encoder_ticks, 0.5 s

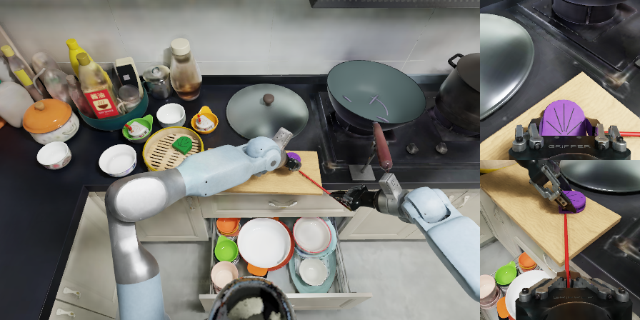R joints -52 -30 16 109 91 -20 -37, 471 -295 27, 49 53 -69, 73 -69 -1, 6. L joints 111 84 -88 -80 -145 33 -18, 610 -173 32, 47 -44 -77, -68 -74 0, 62. Camera 2 18 891, 58 0 -82, 0 -100 0
1454,1711,2235,3289,3081,1822,1630,6,3312,3002,1044,1141,396,2419,1842,62

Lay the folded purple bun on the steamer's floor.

1517,1681,2210,3269,3091,1813,1568,0,3283,3003,1030,1166,379,2465,1847,21
